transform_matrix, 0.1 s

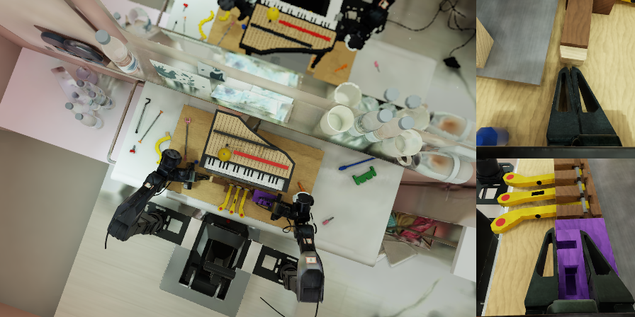R 268 -74 120, -5 93 -36, 100 6 0, 18. L 276 167 85, 20 -84 -50, -97 -24 0, 0. Camera 329 46 1296, 6 2 -100, 36 -93 0
right matrix: -0.017 0.998 -0.053 0.268 0.356 0.056 0.933 -0.074 0.934 -0.003 -0.356 0.120; gripper: 0.018
left matrix: 0.119 -0.972 0.204 0.276 -0.483 -0.237 -0.843 0.167 0.867 0.002 -0.498 0.085; gripper: 0.000

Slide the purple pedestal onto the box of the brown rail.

right matrix: -0.016 0.998 -0.054 0.268 0.356 0.056 0.933 -0.074 0.934 -0.004 -0.356 0.120; gripper: 0.005
left matrix: 0.117 -0.972 0.205 0.276 -0.483 -0.236 -0.843 0.167 0.868 -0.001 -0.497 0.085
